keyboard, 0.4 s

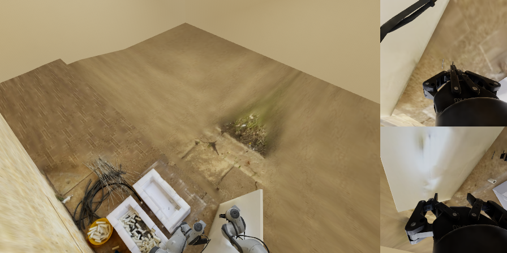R 330 1809 419, 0 99 17, -100 0 1, 88. L 65 1981 308, 0 100 1, -99 0 -12, 2. Camera 2026, 0 78 63, 100 0 0

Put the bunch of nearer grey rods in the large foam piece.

R> x1 L> a49 r86 w39 e2 x2
